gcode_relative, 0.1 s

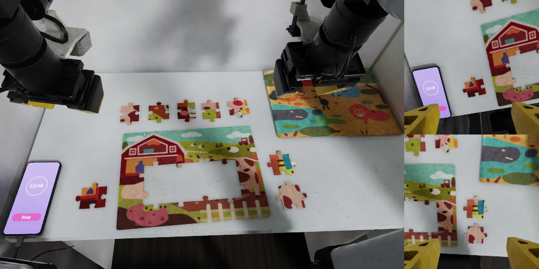R 291 -205 213, 20 1 -98, 8 -100 0, 56. L 269 184 213, 19 -3 -98, -17 -99 0, 62. Camera -37 -8 571, 56 -4 -83, -5 -100 2

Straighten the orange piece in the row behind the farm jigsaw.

M2
